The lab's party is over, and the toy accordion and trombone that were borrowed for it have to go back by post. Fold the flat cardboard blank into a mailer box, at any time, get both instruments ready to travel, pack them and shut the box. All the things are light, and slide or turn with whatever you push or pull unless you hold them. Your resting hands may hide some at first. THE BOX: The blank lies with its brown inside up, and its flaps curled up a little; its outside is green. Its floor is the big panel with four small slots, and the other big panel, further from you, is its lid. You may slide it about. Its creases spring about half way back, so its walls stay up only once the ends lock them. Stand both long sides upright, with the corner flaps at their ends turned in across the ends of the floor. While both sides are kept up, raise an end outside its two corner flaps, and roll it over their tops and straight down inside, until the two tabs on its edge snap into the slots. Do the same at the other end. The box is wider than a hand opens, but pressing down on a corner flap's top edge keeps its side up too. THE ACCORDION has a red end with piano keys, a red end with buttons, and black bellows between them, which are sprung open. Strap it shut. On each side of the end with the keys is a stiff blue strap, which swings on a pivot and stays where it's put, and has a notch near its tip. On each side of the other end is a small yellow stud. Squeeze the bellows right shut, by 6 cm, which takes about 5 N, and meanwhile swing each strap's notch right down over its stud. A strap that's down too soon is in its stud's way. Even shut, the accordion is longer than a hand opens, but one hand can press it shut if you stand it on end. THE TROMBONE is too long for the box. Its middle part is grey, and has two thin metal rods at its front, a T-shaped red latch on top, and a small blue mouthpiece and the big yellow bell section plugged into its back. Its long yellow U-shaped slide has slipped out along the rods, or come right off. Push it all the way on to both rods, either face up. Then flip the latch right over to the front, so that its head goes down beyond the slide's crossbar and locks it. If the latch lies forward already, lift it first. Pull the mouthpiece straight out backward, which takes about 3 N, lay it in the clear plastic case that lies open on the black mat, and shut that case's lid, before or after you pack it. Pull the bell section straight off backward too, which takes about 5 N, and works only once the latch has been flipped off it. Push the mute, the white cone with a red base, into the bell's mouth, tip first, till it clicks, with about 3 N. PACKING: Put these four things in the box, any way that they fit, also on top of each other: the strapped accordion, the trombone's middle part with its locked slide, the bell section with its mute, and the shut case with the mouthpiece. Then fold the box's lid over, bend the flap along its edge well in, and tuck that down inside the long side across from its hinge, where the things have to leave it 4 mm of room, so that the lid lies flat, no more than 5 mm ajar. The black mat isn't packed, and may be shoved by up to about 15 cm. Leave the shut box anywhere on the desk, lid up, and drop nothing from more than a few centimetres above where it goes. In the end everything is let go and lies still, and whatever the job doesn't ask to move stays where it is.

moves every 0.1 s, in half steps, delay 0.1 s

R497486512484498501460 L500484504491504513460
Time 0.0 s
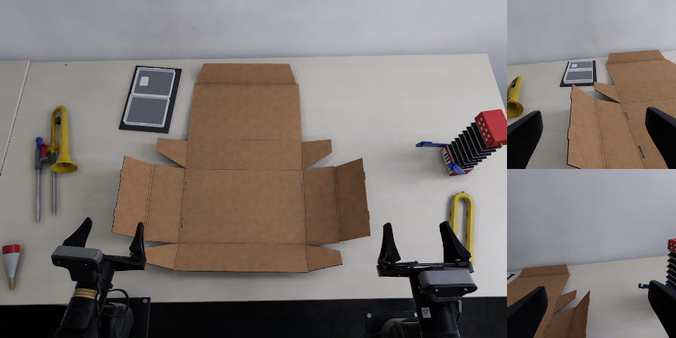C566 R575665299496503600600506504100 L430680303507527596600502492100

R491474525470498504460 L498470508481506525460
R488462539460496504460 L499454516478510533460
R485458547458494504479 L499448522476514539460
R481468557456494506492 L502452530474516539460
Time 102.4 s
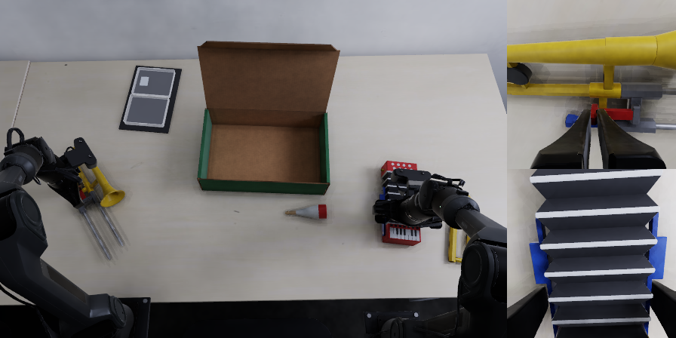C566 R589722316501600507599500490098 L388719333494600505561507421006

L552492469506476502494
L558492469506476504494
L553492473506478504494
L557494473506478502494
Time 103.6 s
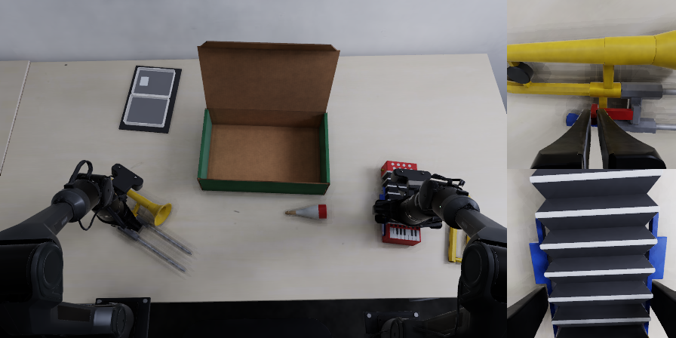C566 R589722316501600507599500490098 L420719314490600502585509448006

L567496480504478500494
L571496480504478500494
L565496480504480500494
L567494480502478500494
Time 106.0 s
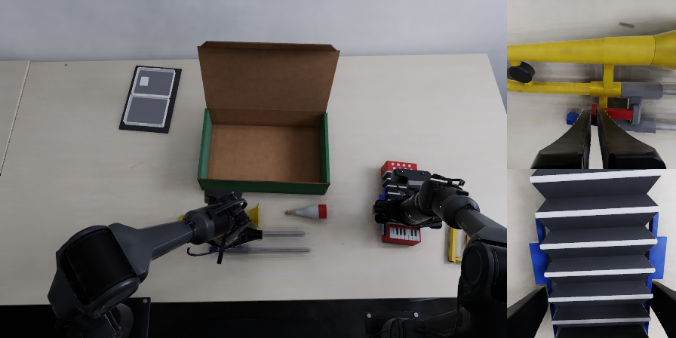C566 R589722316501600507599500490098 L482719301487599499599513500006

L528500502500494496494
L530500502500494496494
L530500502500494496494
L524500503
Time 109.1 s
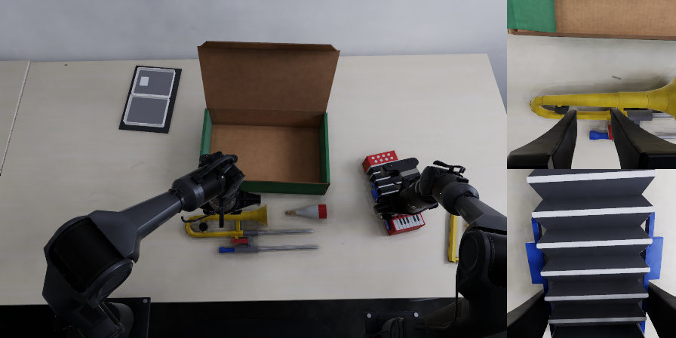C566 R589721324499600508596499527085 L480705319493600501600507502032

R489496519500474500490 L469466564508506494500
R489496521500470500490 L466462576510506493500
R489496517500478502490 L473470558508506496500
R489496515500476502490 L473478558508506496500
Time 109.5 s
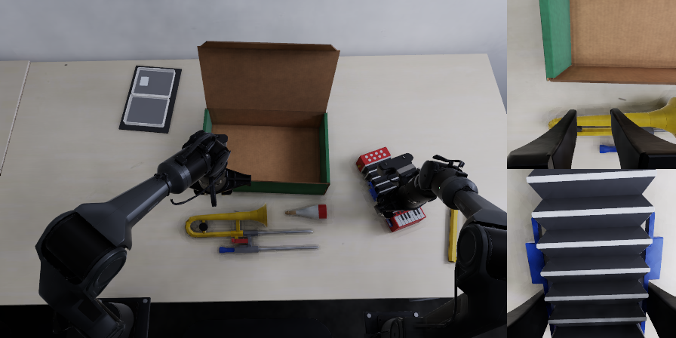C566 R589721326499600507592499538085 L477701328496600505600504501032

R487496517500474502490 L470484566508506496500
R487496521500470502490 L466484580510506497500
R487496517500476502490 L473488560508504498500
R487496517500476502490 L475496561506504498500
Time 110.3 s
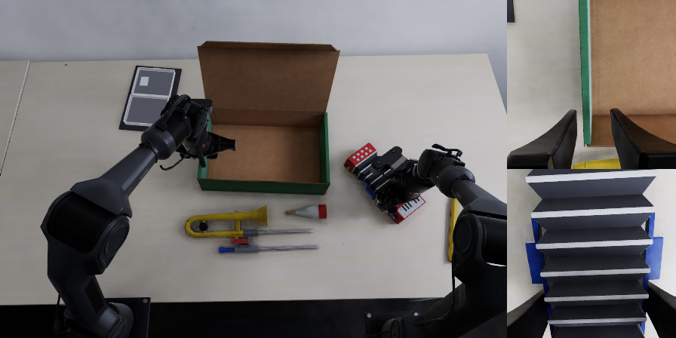C566 R588722332496600506578499563085 L468699351500599512600501497032

R483496525500462502490 L493540514
R484494531500454502490 L499554510
R484494531500450502490 L496562508
R482494531500450502490 L496564506
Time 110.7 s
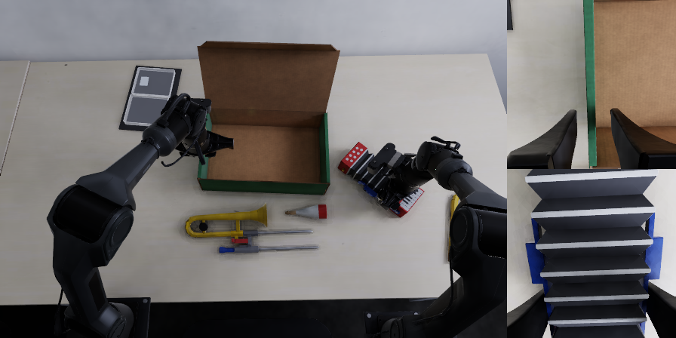C566 R588722336495600506564499576085 L468704352500599512600501497032

R482496529500452502490 L496562506
R483496521498466502490 L496544506
R483496521498466502490 L496524504
R483496525498460502490 L496510504
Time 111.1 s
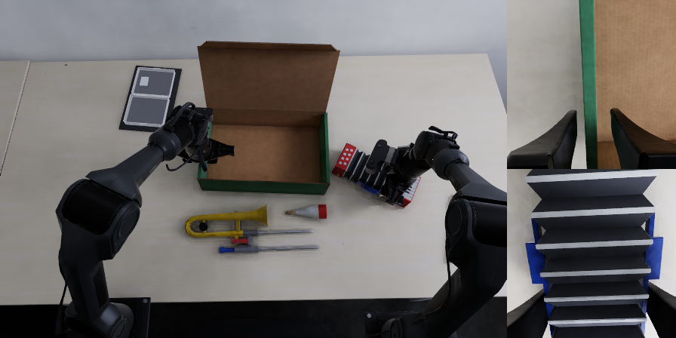C566 R587722340494600504545499589085 L468713352500599512600500496032

R485496517498468502490 L496506504
R485496515500468502490 L496506504
R485496515500470502490 L496504504
R483494517500468502490 L496504502
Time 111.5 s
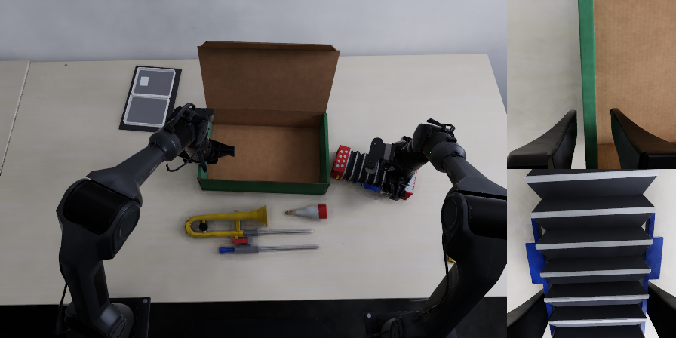C566 R586722344494600503527499596085 L468713352500599513600500496032

R485496513500478502490 L496504502
R485496511498478502490 L496502502
R485496513498476502490 L496500502
R485496515498472502490
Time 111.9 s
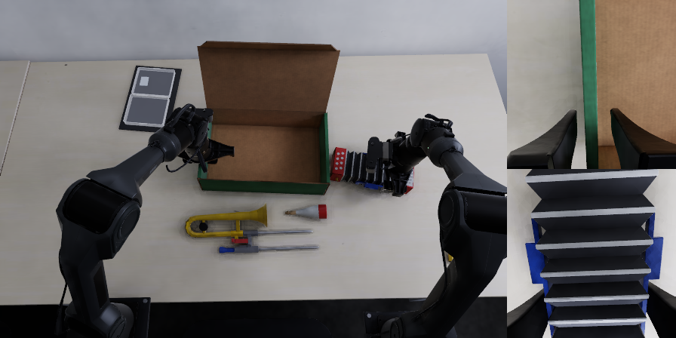C566 R585722346493600502517499599085 L468714352500599513600500497032

R487496513500474502490
R486496507500482502490
R488496503498490502490
R488496501498494502490
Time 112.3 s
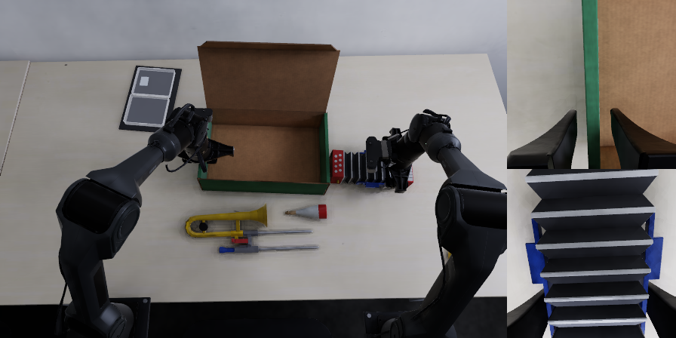C566 R585722348493600501506499600085 L467714352500599513600500497032

R490496501
R490496501
R490496501
R490496499
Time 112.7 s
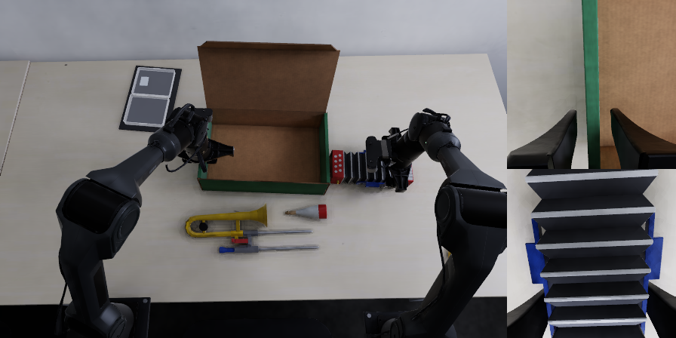C566 R585722348493600501505500600085 L467714352500599513600500497032

R492496498
R494496500
R498498500
hold
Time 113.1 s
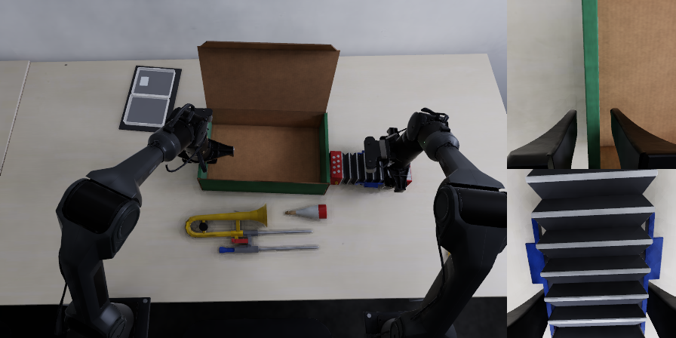C566 R584722348492600500503501600085 L467714352500599513600500497032

hold
hold
L500500500500500500467
L500500500500500500467
L500500500500500500482
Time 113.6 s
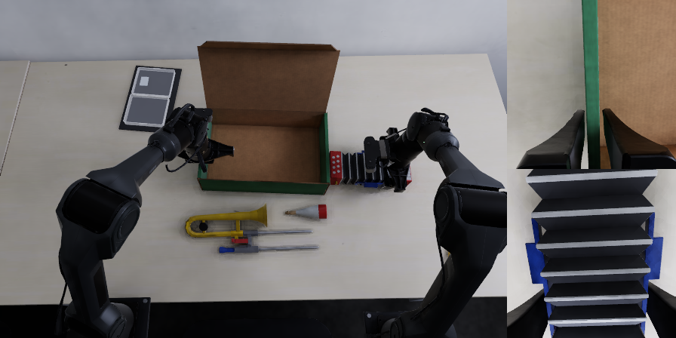C566 R584722348492600500503501600085 L467714352500599513600500497013

L500500500500500500492
L500500498500500500492
L500500500500500500492
R486494501501500516490
R474488501502500532490
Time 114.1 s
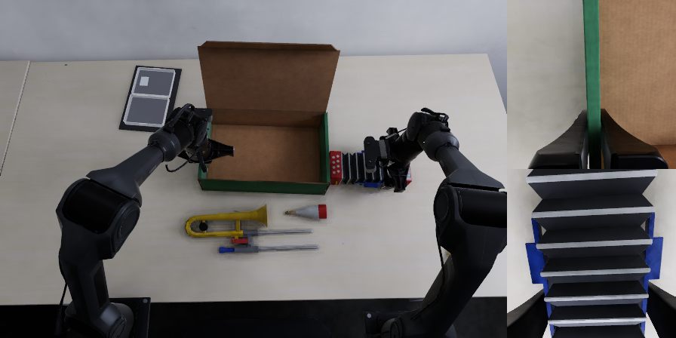C566 R583722348491600500503500600085 L467714352500599513600500497008

R462486502502500538490
R460486500502500538490 L500500498
R454490501499500526490 L502500498
R444496501499500518490 L504500498
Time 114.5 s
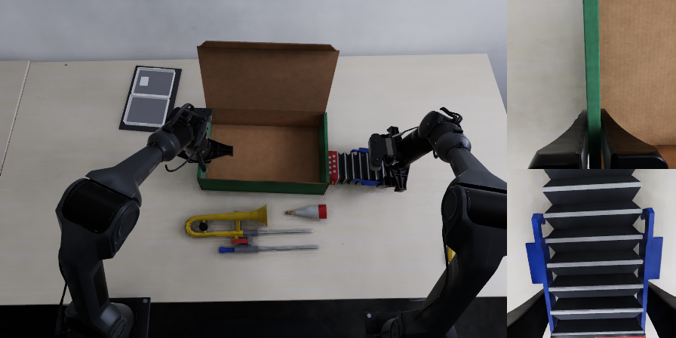C566 R579719349473596502503499600085 L467714353500599513600500496008

R440500501497502510490 L506500498
R436502500496502506490 L506500498
R434502500 L510498499500500496492
R434502500 L516498499
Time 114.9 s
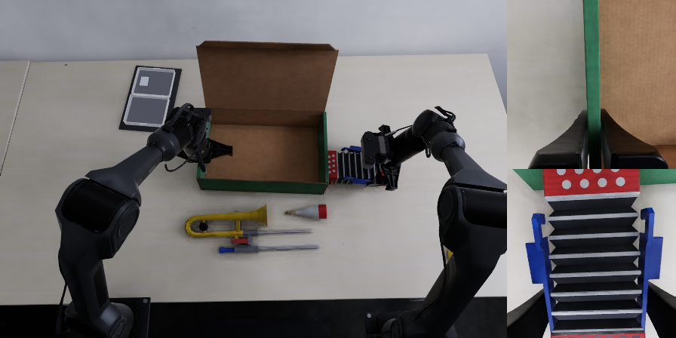C566 R573719349470595502502499600085 L467714353500599513600501497008

R436504498 L524496501502500494492
R434504498 L532494500504500492492
R434502498 L538492502503502490492
R432502498 L544490502505502488492
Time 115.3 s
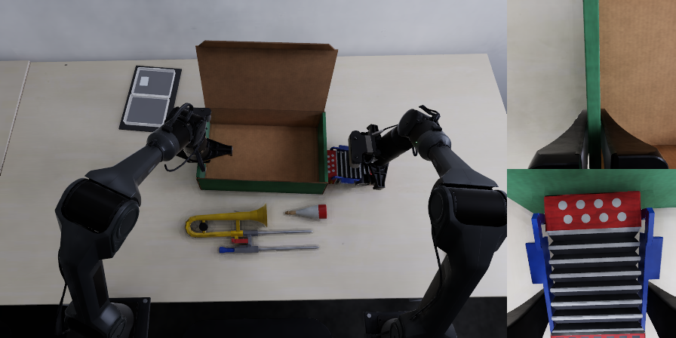C566 R566719350470595501502499600085 L466714353500599513600501497008

R446502497498502502490 L544490502505502488492
R454504497498502500490 L546492501505502488492
R458506496498502492490 L546492501505502488492
R460508496497502484490 L546490501505502488492
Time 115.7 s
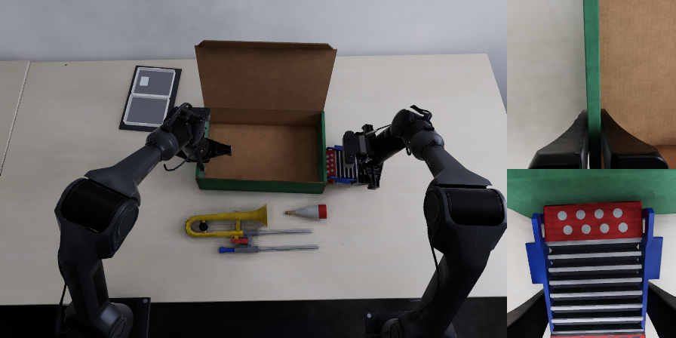C566 R564720350473596501502499600085 L466714353500599513600501497008

R460510496497502478490 L546490501505502488492
R462510496499502476490 L546492501505502488492
R462512496499502476490 L546492501505502488492
R464512498499502476490 L546492501505502488492
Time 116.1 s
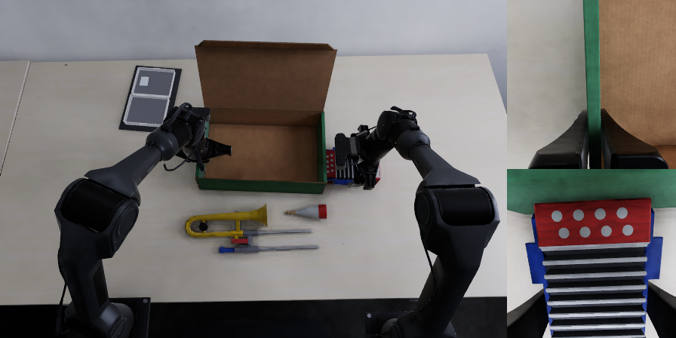C566 R564721350488599501503500600085 L466714353500599513600501496008

R464510500499502484490 L546492501505500488492
R464506500500500492490 L546492499505500488492
R478504499500500500490 L538494500503500490492
R490504499500500506490 L532494500504500492492
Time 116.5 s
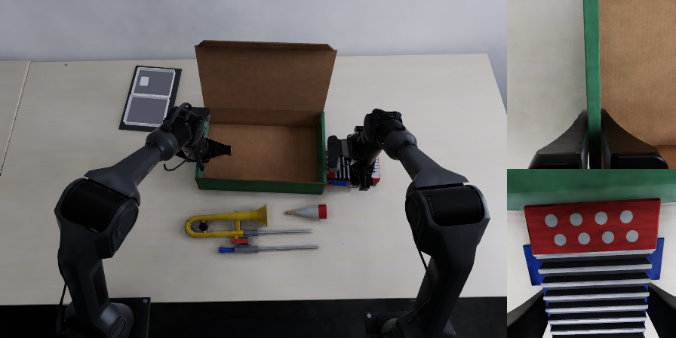C566 R564722349498600500503500600085 L466714353500599513600501496008

R498504500500500508490 L528496498502500494492
R498504500500500506490 L528496498502500494492
R498504498500500506490 L524496499
R504504498 L520496499
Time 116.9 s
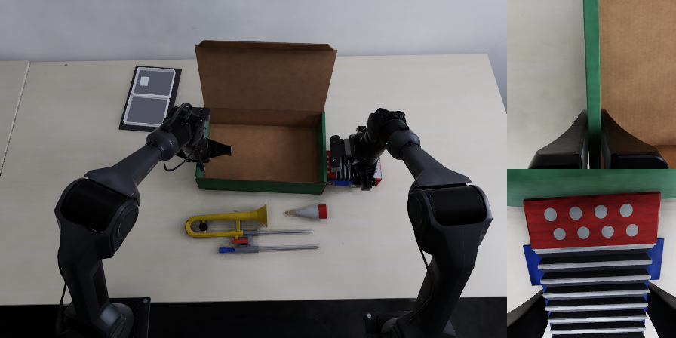C566 R565722349496600500503500600085 L466714353500599513600501496008

R510504497 L518498499502500496492
R514504497500500504490 L516498499
R516504497 L512498497500500498492
R522504497500500504490 L510500497
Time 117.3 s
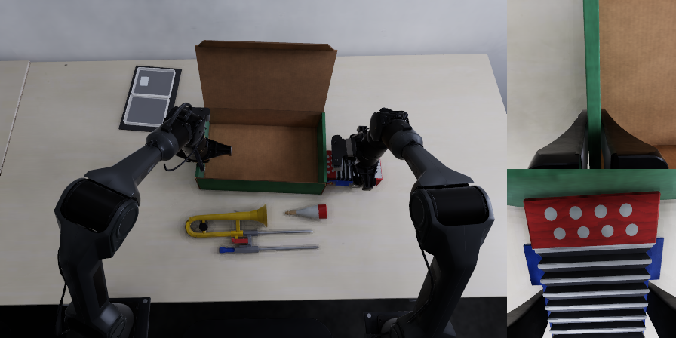C566 R565721349494600500503500600085 L466714353500599513600501496008

R520504495 L510500497
R516506495 L510500497
R510506495 L510500497
R508506496 L510500497
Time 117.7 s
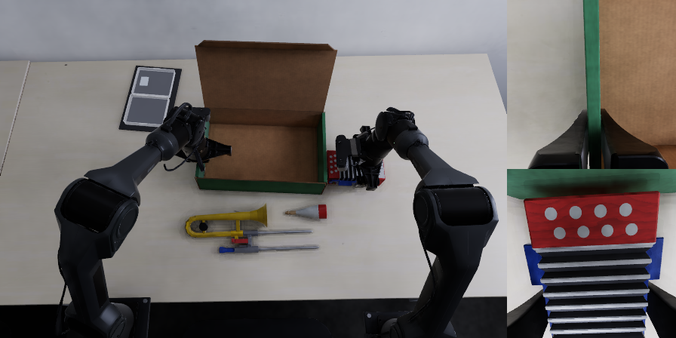C566 R567721349492600500502500600085 L466714353500599513600501496008

R508506496 L510500497
R508506496 L510500497
R508504498 L508500498
R506504498 L506500500
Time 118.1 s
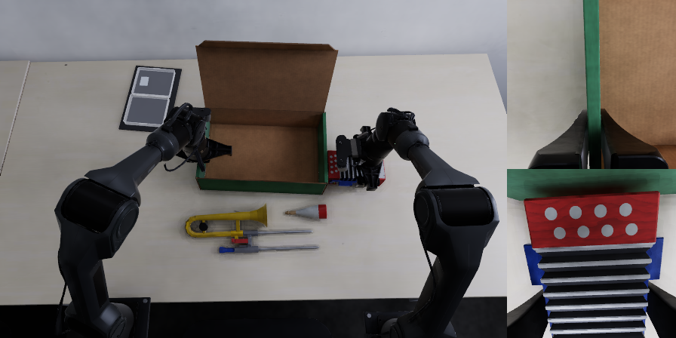C566 R567721349492600500502500600085 L467714353500599513600500496008

R504504498
R502504498
R502504498
R502504498
R502504498
R502504498
R502502498
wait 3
R504472498502500500490 L500500500500500500518
R508442498506500500490 L500502500500500500518
R508424502508500500490 L500502500500500500513
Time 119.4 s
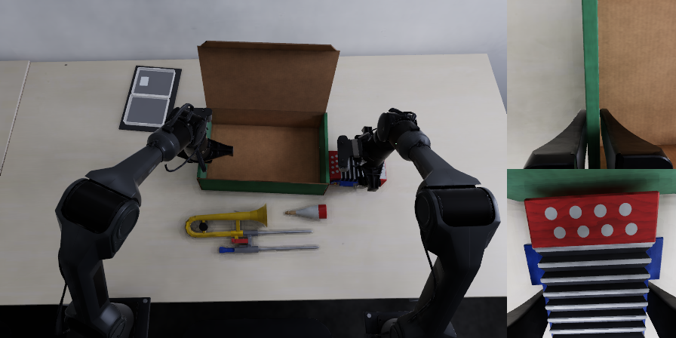C566 R569721348492600500504501600085 L467714352501599513600499496023

R506392508514498501490 L496470500
R507372510518498501490 L496438498
R493370514518496501490 L496412498
R479376515518496501490 L496394498
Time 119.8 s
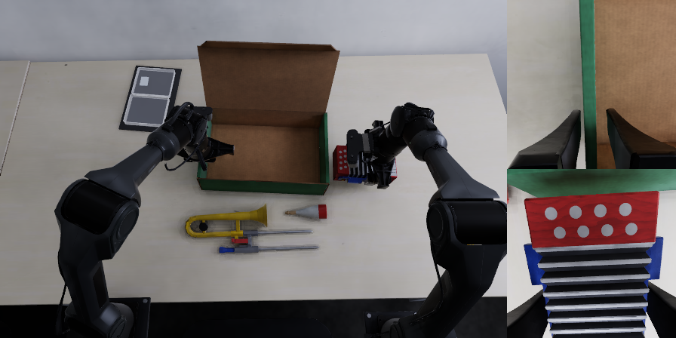C566 R571706347491600505505496600085 L468709353501599513600499497025

R449410515516494501490 L473422518504502500500
R425440514512494503490 L448454535506504498500
R411458515512494503490 L434478546508504496500
R405466515510494503490 L427488554510504495500
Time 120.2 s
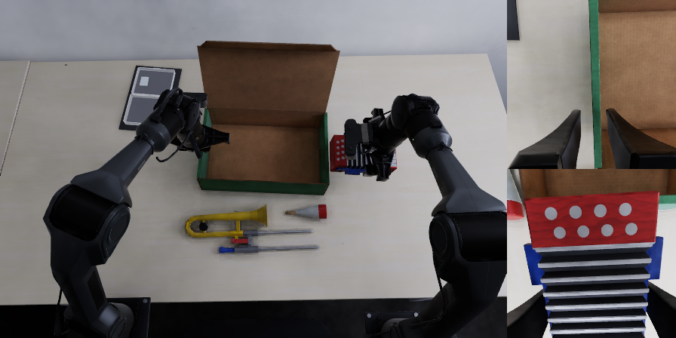C566 R563698348491599508503492600085 L463701356503599514600498495025

R401468516510494505490 L429494558514504497500
R399470518510494505490 L431500560514504497500
R399476516510494505490 L431504558514504497500
R397478516510494507490 L429506558514502497500
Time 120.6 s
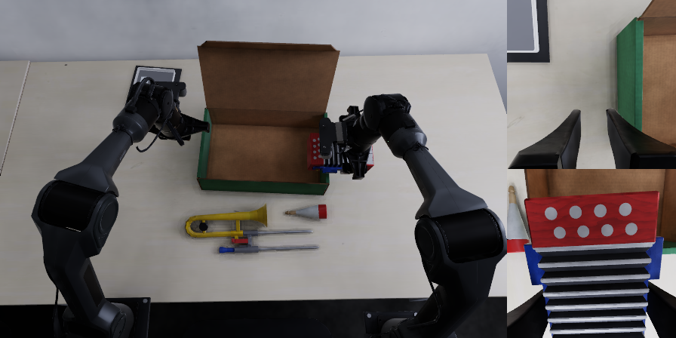C566 R549697349489599510500490600085 L452702365506598519600496494025

R397476516510494507490 L429504558514502499500
R395476516510494507490 L427504558514502501500
R393476516510496507490 L425506556514502501500
R397476514508496508490 L427506554514502501500
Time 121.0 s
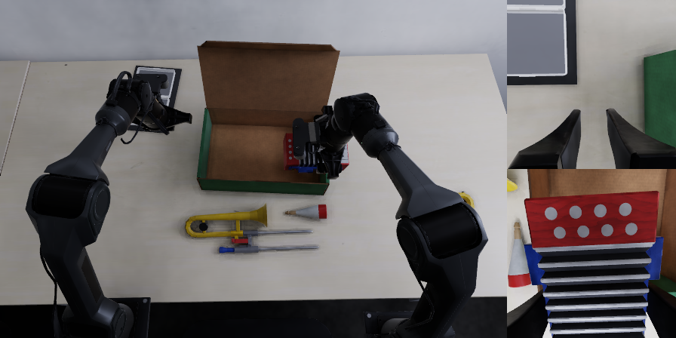C566 R537697350488599510498489599085 L443704372507597525600495493025

R417488513506496506490 L425504554514502501500
R436500510502496504490 L423504556514502503500
R448508507500496502490 L425502552514502503500
R464518506498498500490 L423502552514502503500
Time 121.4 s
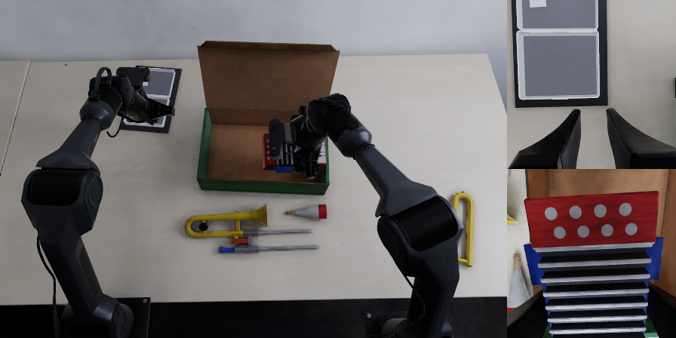C566 R526700351487599510496489599085 L432706380507595530600495492025

R474524505496498498490 L423502554514502505500
R480526507496498498490 L425502552514502505500
R482528507496498498490 L423502552514502505500
R482524507498498498490 L427500550512500505500
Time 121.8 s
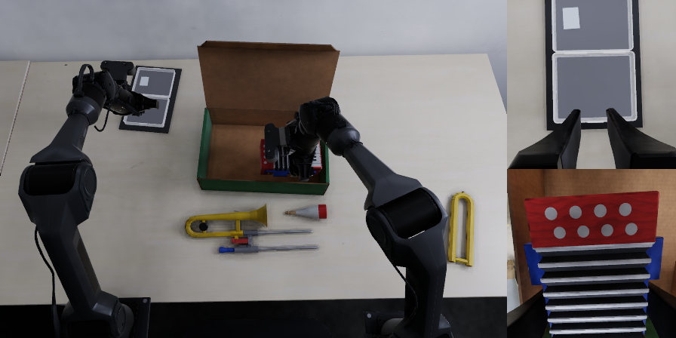C566 R525708351489599505497495600085 L420709388506593536600497491025

R482518507498496498490 L432498546510500505500
R482508509 L446496535508500504500
R480506509502496500490 L467494520506502502500
R480506509 L480492509
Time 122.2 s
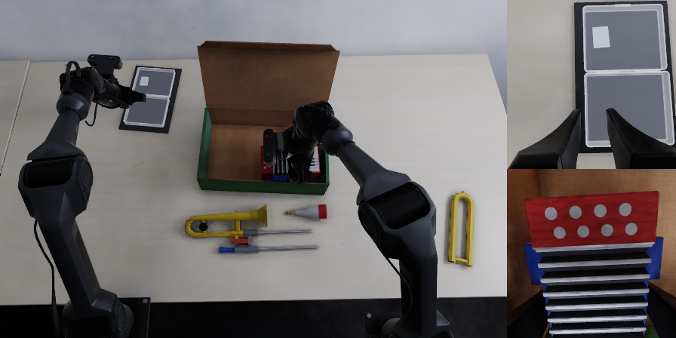C566 R525715350492600500497500600085 L411710395504591541600499491025

R481506511502496500490 L488490505
R481502511 L490490503
R481494511504496502490 L490490501
R481490511506496502490 L490492501
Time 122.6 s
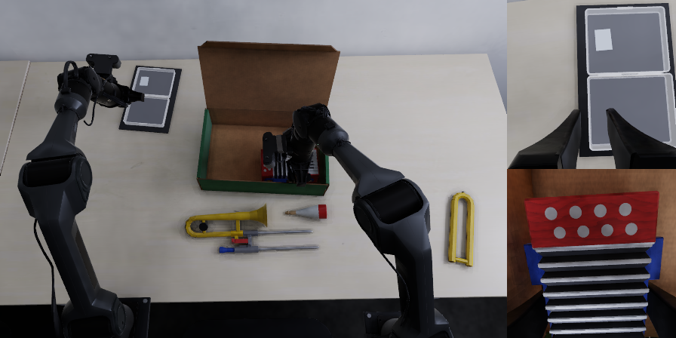C566 R525719350493600497497503600085 L411710395505591541600499491025

R481492511508496504490 L490492501
R481494511508496504490 L494492500
R480498509508496502490 L498494500
R482498509506496502490 L500496500
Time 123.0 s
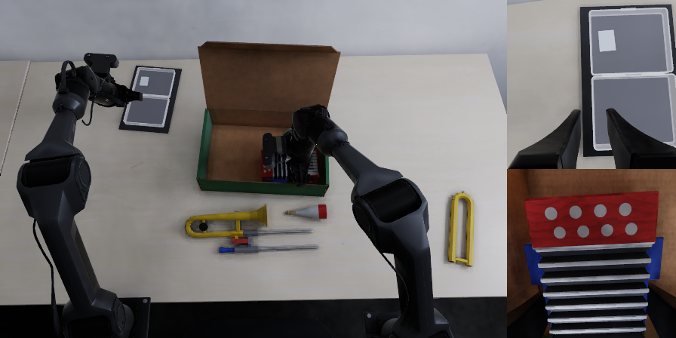C566 R525721350493600497497503600085 L410710396504591542600499491025

R482498509506496502490
R482496507506496502490
R482496507506496502490
R482496507506496502490
R482496507506496502490
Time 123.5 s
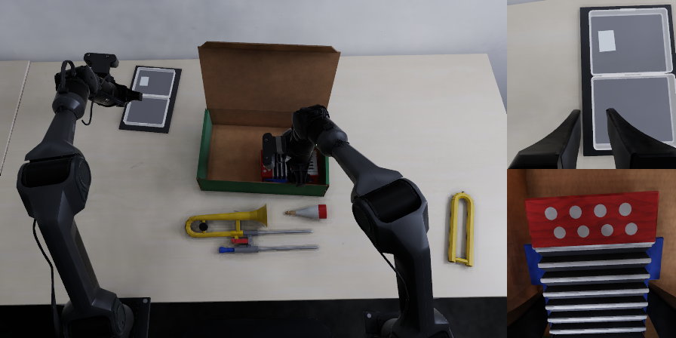C566 R525721350493600497498503600085 L410710396505591542600499491025

R484496507504496502490
R488496505
R490496503
R492496500
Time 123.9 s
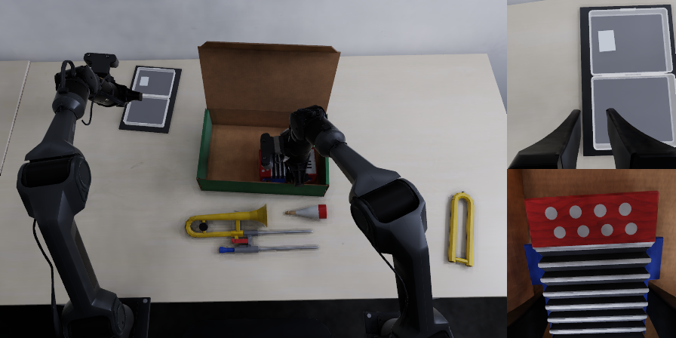C566 R524721351493600499496501600085 L410710396505591542600499491025

R494496500
R498496500
hold
hold
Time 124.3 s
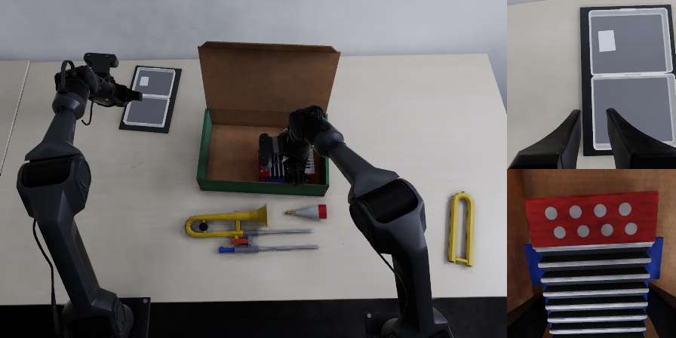C566 R523721351493600499495501600085 L410710396505591542600499491025

hold
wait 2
R500498500500502502514 L501522512
R500498500500502502506 L501546526500498502500
R502472498 L502560530
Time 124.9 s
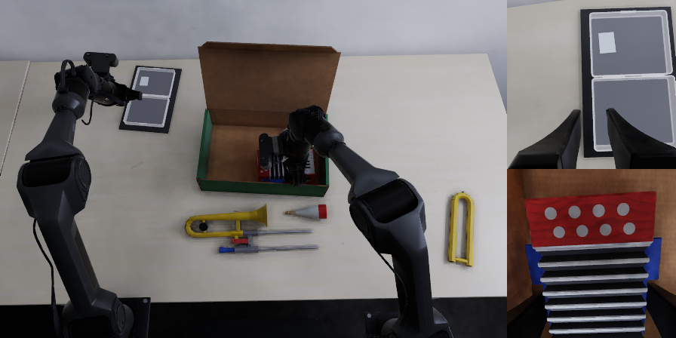C566 R523721351493600499495500600091 L409710397504590542600499491025

R504446494 L502568528
R480446495502500500500 L503560526
R462460494504500502500 L505550524
R466480494 L505534518
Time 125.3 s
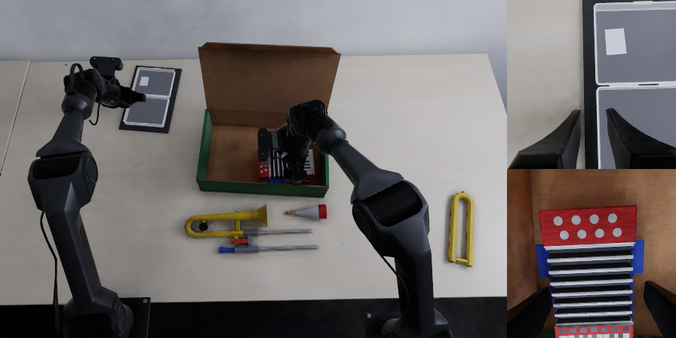C566 R521714352491600501495498600091 L409719400504591541600499492025

R467498492 L505522512
R472506496 L502514508
R480510495 L504510506
R494524494 L504512506
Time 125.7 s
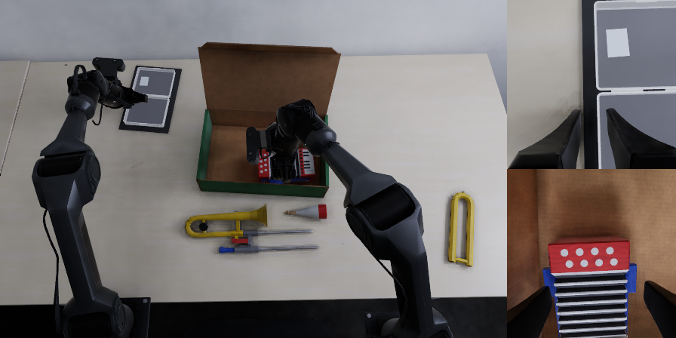C566 R514712352489599504494496600091 L409721401504591541600500492025

R502530492496502494500 L504512504
R506532496496502494500 L502510504
R506526494496502496500 L502506502
R508526496496502496500 L500504500
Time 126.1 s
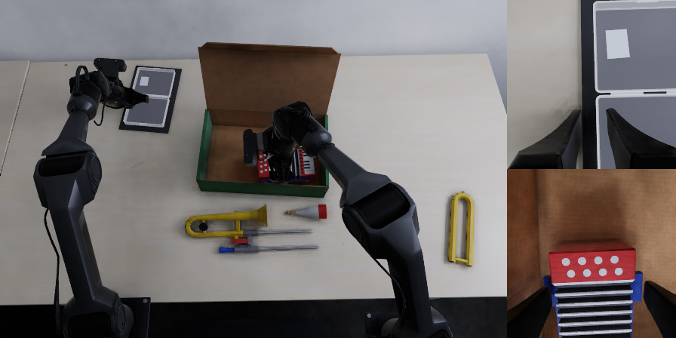C566 R513715351490599502495497600091 L409722402503591542600500492025

R506526498496502496500
R506532496496502494500
R506530496496502494500
R506528498496502496500
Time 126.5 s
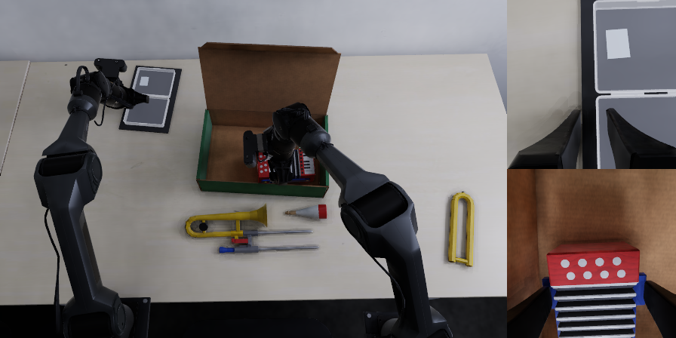C566 R513716351490600501495498600091 L409723402503591542600500492025

R506528498496502496500
R508528498496502496500
R508528496496502496500
R506528496496502496500
R506528496496502496500
R506526496
R506526496
R506526496 L501468490
R506526496 L503436482
R506526496 L503450490
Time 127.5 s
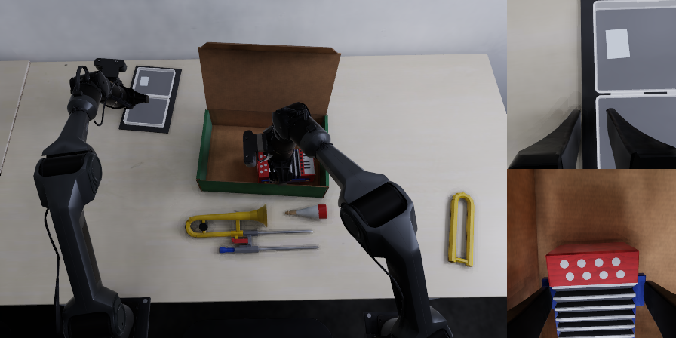C566 R513716351490600501495498600091 L409721402503591542600500492025

R508526496 L504478500
R508526498 L502508506
R506526496496502496500 L504518508
R506526496 L504522506
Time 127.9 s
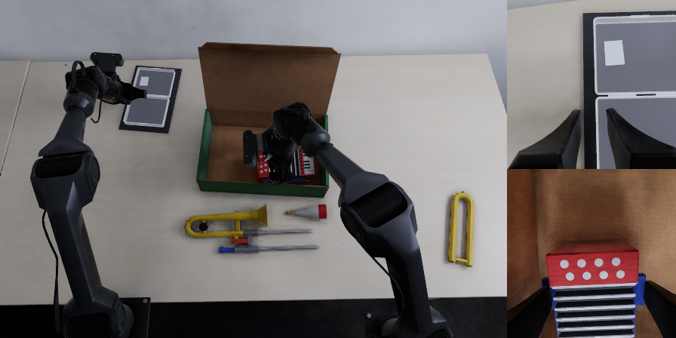C566 R513716351490600501495498600091 L409718403503590543600500492025

R506526496 L504516502
R506526496 L504514502
R506526496 L504512504
R508526496 L502514506
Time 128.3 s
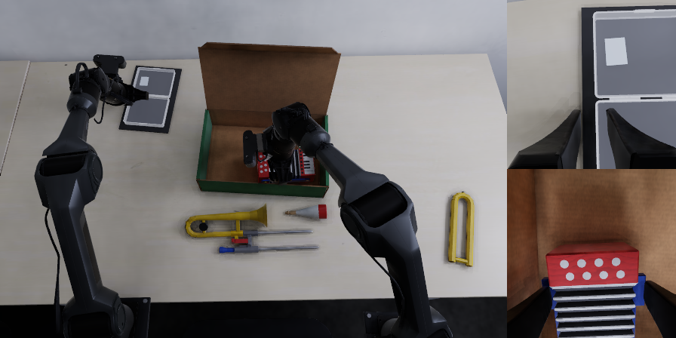C566 R513716351490600501495498600091 L410720403503590543600500492025

R506526498 L504514506
R506526496 L502510504
R506526496 L504504500
R506526496 L504500500
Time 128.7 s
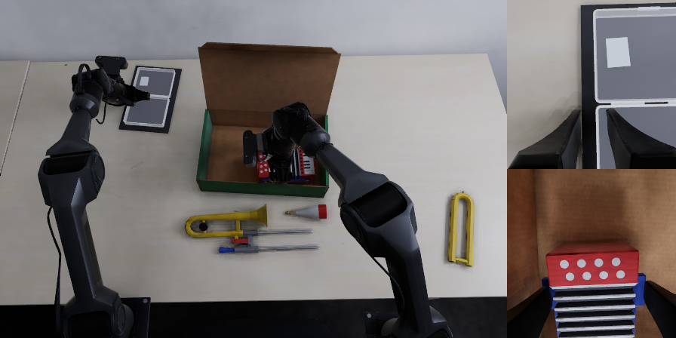C566 R513716351491600501495498600091 L410723404503590542600500492025

R508526496
R508526496
R506526496
R506526496
R506526496
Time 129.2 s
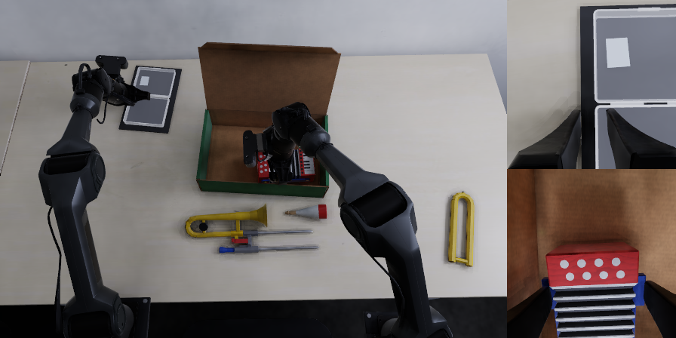C566 R513716351491600501495498600091 L410722405503590542600500492025

R508526496
R506526496
R506526496
R506496496500502498500 L498500500500500500475
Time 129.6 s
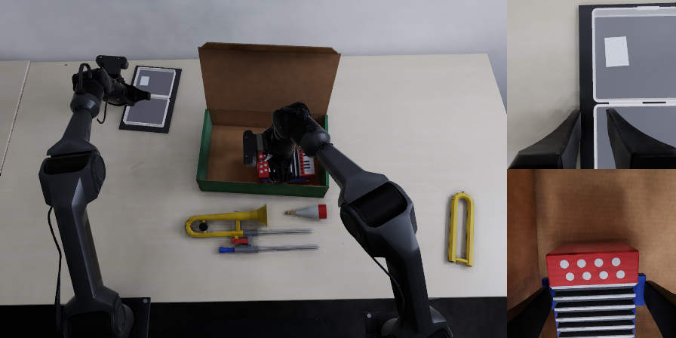C566 R513716351491600501495498600091 L410723404503591542600500492025

R508466496502502500500 L500500500500500500475
R508460496 L500500500500500500489
R530446490502514500500
R551438487502528500500
